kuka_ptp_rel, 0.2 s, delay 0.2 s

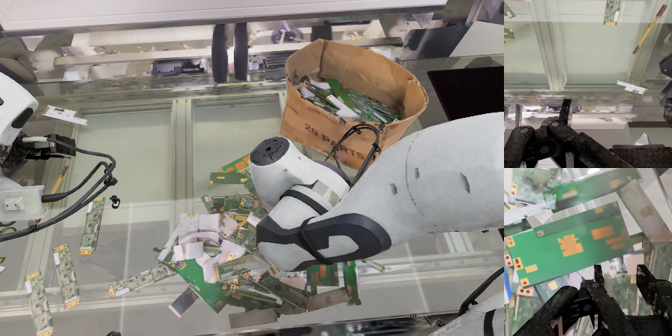R joints 24 -6 19 -155 -3 133 -24, 248 -103 94, -18 -25 -95, -91 41 6, 38. L joints 1 -63 9 -161 6 127 2, 350 362 388, 47 1 -88, -2 100 0, 88. Camera -68 42 950, 54 -5 -84, -9 -100 0

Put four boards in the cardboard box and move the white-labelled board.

R: PTP_REL {A1 -2.99, A2 1.43, A3 -3.13, A4 6.68, A5 -1.38, A6 -5.07, A7 -4.46}
R: GRIP(0.1)
